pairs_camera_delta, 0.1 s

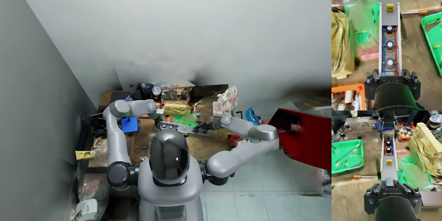R 224 152 1565, -69 24 69, 19 -85 48, 22. L -35 128 1626, 28 52 81, -19 85 -48, 65. Camera 1502, -2 -49 -87

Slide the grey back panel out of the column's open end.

R: position x=+25 y=+4 z=-3 rotation rx=-0.2 ry=+0.3 rz=+0.1 grip=-22 | L: position x=+0 y=+0 z=+0 rotation rx=+0.1 ry=-0.1 rz=+0.0 grip=-42
